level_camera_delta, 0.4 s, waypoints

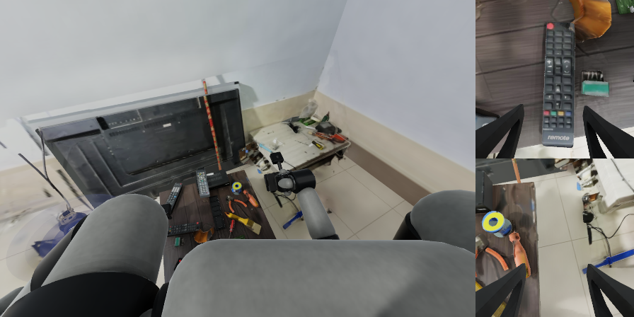R 157 580 439, -14 79 60, 97 0 24, 61. L -286 696 291, 55 83 9, 16 0 -99, 61. Base. Camera 755, 1 71 70, 100 -1 0

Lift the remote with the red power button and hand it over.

R500500500501499500501 L499511497500500500501 B500500500
